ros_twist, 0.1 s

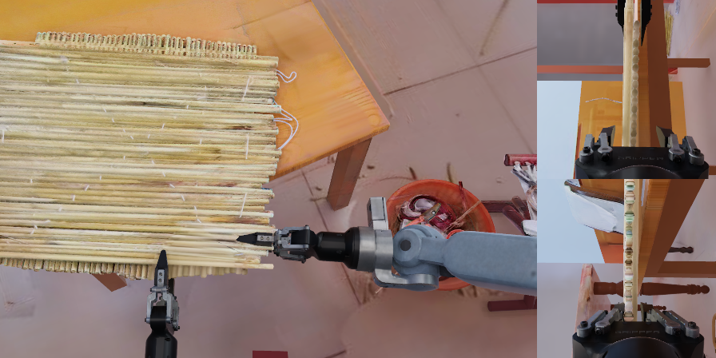R 406 -22 466, 45 89 0, 0 0 -100, 22. L 426 108 463, 93 -37 0, 0 1 -100, 57. Camera 124 53 1385, 37 -16 -92, -39 -92 0

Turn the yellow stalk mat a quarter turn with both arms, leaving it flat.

right_twist: {linear: {x: 0.000, y: 0.000, z: 0.000}, angular: {x: 0.00, y: 0.00, z: 0.00}}
right_gripper: {position: 0.000}
left_twist: {linear: {x: 0.044, y: -0.021, z: -0.003}, angular: {x: 0.00, y: 0.00, z: 0.00}}
left_gripper: {position: 0.056}
